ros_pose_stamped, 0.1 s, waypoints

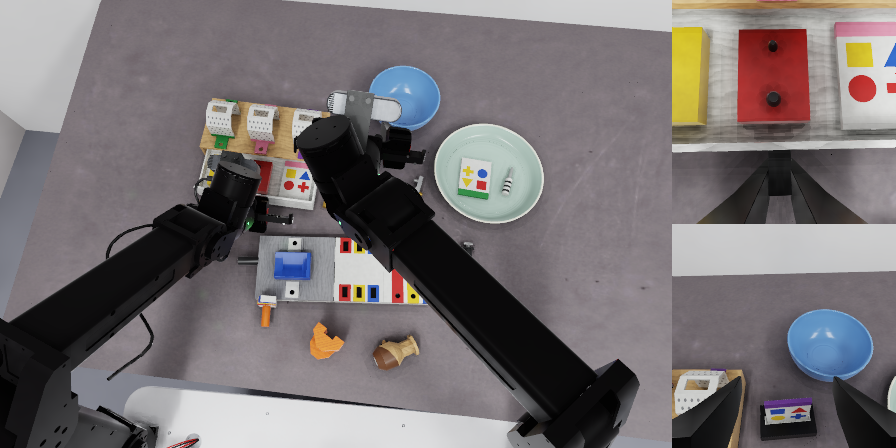R 481 -3 206, 87 -3 -50, -4 -100 -1, 56. L 400 179 30, 51 -3 -86, -5 -100 1, 12. Camera 144 5 763, 31 3 -95, 9 -100 0
right_pose: {position: {x: 0.4811, y: -0.0029, z: 0.2064}, orientation: {x: 0.865, y: -0.020, z: 0.501, w: 0.007}}
right_gripper: {position: 0.0560}
left_pose: {position: {x: 0.4002, y: 0.1787, z: 0.0301}, orientation: {x: 0.964, y: -0.023, z: 0.266, w: 0.010}}
left_gripper: {position: 0.0119}

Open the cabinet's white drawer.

right_pose: {position: {x: 0.4809, y: -0.0025, z: 0.2061}, orientation: {x: 0.866, y: -0.014, z: 0.500, w: 0.007}}
right_gripper: {position: 0.0563}
left_pose: {position: {x: 0.3873, y: 0.1779, z: 0.0299}, orientation: {x: 0.966, y: -0.019, z: 0.259, w: 0.005}}
left_gripper: {position: 0.0000}
